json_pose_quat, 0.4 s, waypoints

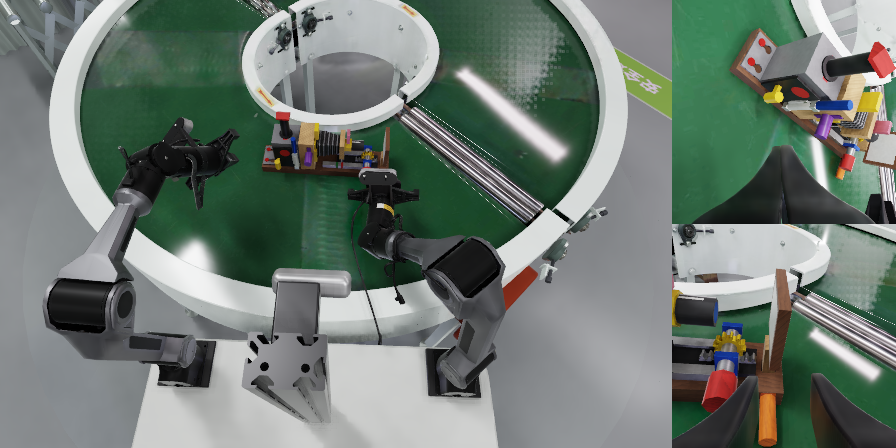R 420 -141 116, 94 -12 -31, -8 -98 16, 31. L 390 207 207, 60 -36 -71, 37 -66 65, 0. Camera -145 -39 921, 47 1 -88, 4 -100 1
{"right": {"position": [0.420, -0.141, 0.116], "rotation": [0.089, 0.808, 0.017, 0.582], "gripper": 0.031}, "left": {"position": [0.390, 0.207, 0.207], "rotation": [0.288, 0.877, 0.295, 0.248], "gripper": 0.000}}

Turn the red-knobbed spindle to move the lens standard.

{"right": {"position": [0.429, -0.097, 0.093], "rotation": [0.173, 0.828, 0.076, 0.527], "gripper": 0.037}, "left": {"position": [0.322, 0.221, 0.247], "rotation": [0.185, 0.883, 0.092, 0.421]}}
